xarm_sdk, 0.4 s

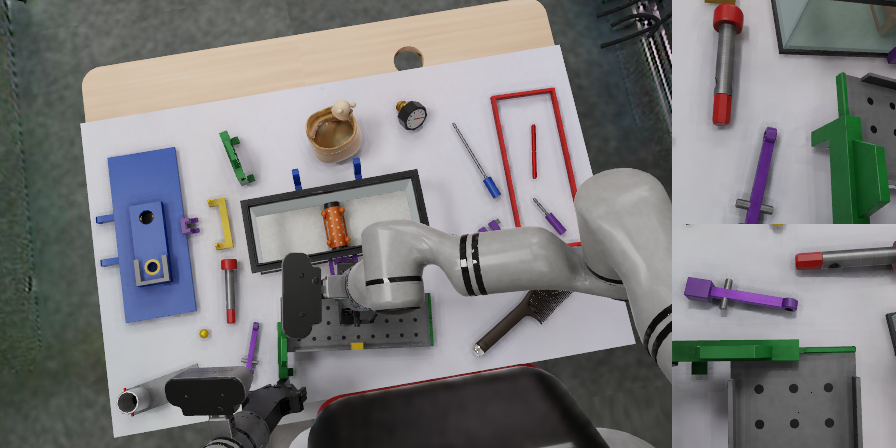R 215 15 44, 2 15 -99, 99 -14 0, 3. L 104 119 45, 31 -31 -90, -12 -95 28, 0. Camera 155 35 984, 18 -3 -98, -17 -98 0
right.set_servo_cartesian([215.2, 15.0, 44.3, 179.8, -8.6, 82.3])
right.set_gripper_position(39)
left.set_servo_cartesian([104.0, 119.2, 45.4, 162.4, -19.2, -1.4])
left.set_gripper_position(0)

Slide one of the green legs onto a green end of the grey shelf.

right.set_servo_cartesian([215.0, 15.1, 44.2, 179.8, -8.6, 82.3])
right.set_gripper_position(0)
left.set_servo_cartesian([113.0, 118.0, 45.5, 162.4, -19.3, -1.5])
